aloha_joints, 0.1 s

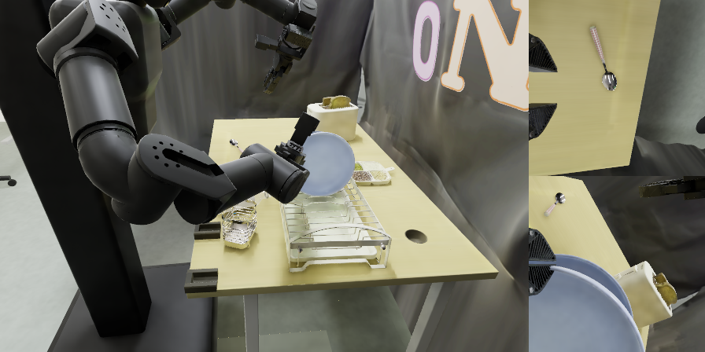R joints -38 -53 63 -107 -71 14 23, 425 22 207, 21 94 -27, 86 -31 -41, 4. L joints 55 148 23 -66 20 -76 -86, 380 416 299, -39 44 -81, 3 89 46, 32. Camera 269 -828 614, 7 86 -50, 100 -8 0
[0.968, 2.577, 0.400, -1.147, 0.352, -1.322, -1.498, 0.30, -0.671, -0.928, 1.104, -1.874, -1.234, 0.237, 0.405, 0.04]

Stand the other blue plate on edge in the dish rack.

[0.968, 2.577, 0.400, -1.147, 0.352, -1.322, -1.498, 0.31, -0.678, -0.935, 1.112, -1.883, -1.225, 0.261, 0.389, 0.00]
